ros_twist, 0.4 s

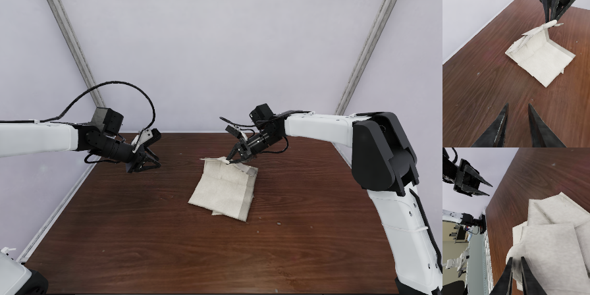R 390 -20 128, -16 82 -55, 63 -34 -70, 11. L 374 225 138, 32 -66 -68, -90 -43 0, 31. Camera -79 6 575, 77 0 -63, 0 -100 0

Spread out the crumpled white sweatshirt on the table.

right_twist: {linear: {x: -0.002, y: 0.000, z: -0.005}, angular: {x: -0.01, y: 0.02, z: 0.00}}
right_gripper: {position: 0.000}
left_twist: {linear: {x: -0.024, y: -0.045, z: -0.008}, angular: {x: -0.03, y: 0.48, z: 0.33}}
left_gripper: {position: 0.030}
